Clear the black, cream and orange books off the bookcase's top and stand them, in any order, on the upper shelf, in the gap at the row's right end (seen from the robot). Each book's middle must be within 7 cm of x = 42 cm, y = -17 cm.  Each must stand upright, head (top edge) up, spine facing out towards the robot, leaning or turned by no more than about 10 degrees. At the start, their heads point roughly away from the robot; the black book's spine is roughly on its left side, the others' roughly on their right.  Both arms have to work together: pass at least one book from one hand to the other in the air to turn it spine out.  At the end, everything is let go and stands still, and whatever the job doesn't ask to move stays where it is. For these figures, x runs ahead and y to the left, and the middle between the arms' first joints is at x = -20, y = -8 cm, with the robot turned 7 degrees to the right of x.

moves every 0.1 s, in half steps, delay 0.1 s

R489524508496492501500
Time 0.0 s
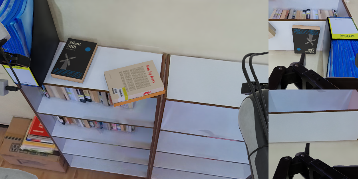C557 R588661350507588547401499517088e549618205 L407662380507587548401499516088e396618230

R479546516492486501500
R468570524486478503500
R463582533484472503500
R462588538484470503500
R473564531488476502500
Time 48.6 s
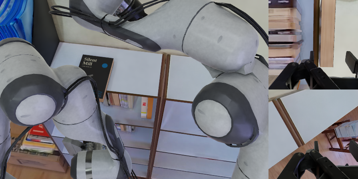C557 R519663406562578495565445447060e548610316 L459727383495501600500400501060e442610328

R502502498
hold
hold
hold
hold
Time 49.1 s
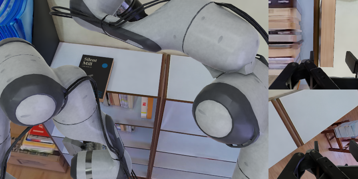C557 R519663405562578495565445448060e548610316 L459727383495501600500400501060e442610328

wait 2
L499502514
L498502531
L495502552
L494500566
L493500572
L496498574
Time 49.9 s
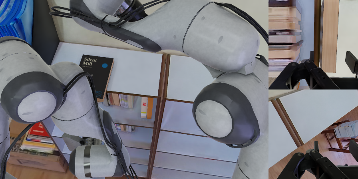C557 R519663405562578495565445448060e548610316 L459727390496500600499400500060e440610329

L497500558
L499500541
L500502524
L503502514
L502502510500498502460
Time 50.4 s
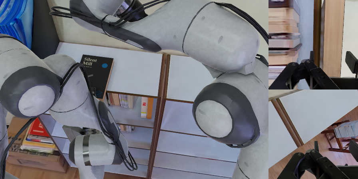C557 R519663405562578495565445448060e548610316 L458727396496500600499400500060e438609331

L502502510500498502460
L502502510500498502460
L502502510500498502460
L500504508500498502464
L499500506500498500472
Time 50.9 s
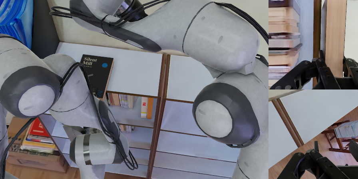C557 R519663405562578496565445448060e548610316 L458727397495501600500400501029e438609331

L499502504500498500472
L498502502500498500472
hold
hold
hold
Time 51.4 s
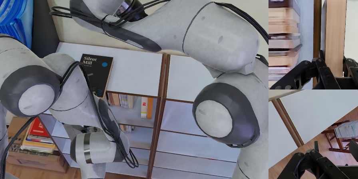C557 R519663405562578496565445448060e548610316 L458727398495501600500400501029e438610332

hold
L501484496508500500490
L500466492516500501490
L528454485521502506490
L556442475524504510490
L558448475522504508490
L574448470520504510490
L580450469519504513490e543506470
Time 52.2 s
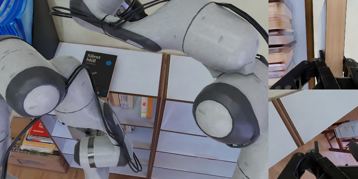C557 R519663405562578496565445448060e548610316 L465723396497493600504400493029e441612332

L587450465519504515490e545506469
L595448464521506516490
L599448463524506518490
L597450464524506518490
L595452466524506518490
